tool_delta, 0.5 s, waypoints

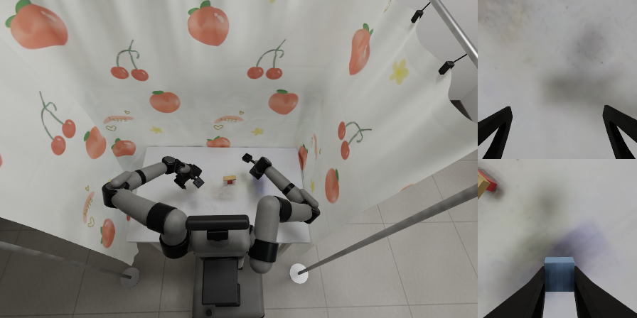R 111 1276 635, -19 97 16, 62 -1 78, 26. L -237 1236 564, 9 99 -8, -67 0 -75, 89. Camera 1370, 1 87 50, 100 -1 0

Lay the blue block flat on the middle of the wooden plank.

R575430491501502499492 L500500500500500500501
